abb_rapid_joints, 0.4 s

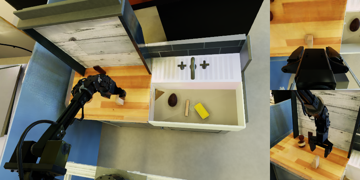R joints 8 17 21 0 50 9, 313 44 195, 0 0 -100, -1 -100 0, 56. Camera 161 -243 792, 27 33 -91, 14 -94 -30
MoveAbsJ [8.1,17.2,21.1,-0.2,49.8,8.5], vmax, fine, tool0;
g_MoveTo 55.7;

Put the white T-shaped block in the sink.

MoveAbsJ [10.5,18.9,22.1,-0.3,46.1,10.3], vmax, fine, tool0;
g_MoveTo 55.6;
